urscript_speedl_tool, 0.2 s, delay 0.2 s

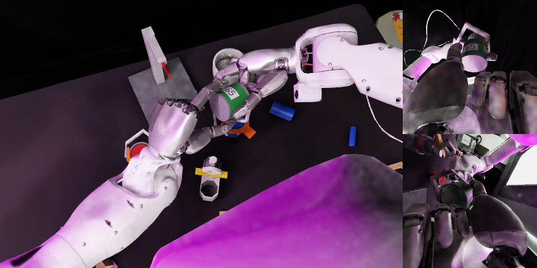R 54 594 267, -58 35 -73, 61 -41 -68, 59, tips -48 -65 196, -46 -139 201, -24 -81 96, -2 -80 89, 17 -88 80. L 47 599 273, 80 27 53, -24 -68 70, 72, tips -50 59 189, -52 147 195, -24 86 93, -4 87 86, 15 92 76. Camera 795, 0 94 33, 100 0 0

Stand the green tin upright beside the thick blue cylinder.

speedl(in_tool([0.000, 0.000, 0.000, 0.00, 0.00, 0.00]), a=5) # right
rq_move(126) # right
set_thumb([0.000, 0.000, 0.000]) # right
set_index([0.000, 0.000, 0.000]) # right
set_middle([0.000, 0.000, 0.000]) # right
set_ring([0.000, 0.000, 0.000]) # right
set_little([0.000, 0.000, 0.000]) # right
speedl(in_tool([-0.078, 0.018, -0.134, 0.00, 0.00, 0.00]), a=5) # left
rq_move(53) # left
set_thumb([0.000, 0.000, 0.000]) # left
set_index([0.000, 0.000, 0.000]) # left
set_middle([0.000, 0.000, 0.000]) # left
set_ring([0.000, 0.000, 0.000]) # left
set_little([0.000, 0.000, 0.000]) # left
